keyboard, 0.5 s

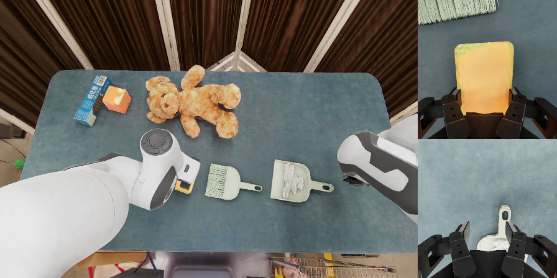R 436 734 191, -2 100 0, -18 0 -98, 52. L -111 819 181, 0 100 -2, -35 -2 -94, 57. Camera 863, 0 93 37, 100 0 0

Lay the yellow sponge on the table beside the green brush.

L> d1 f4 s1 z28
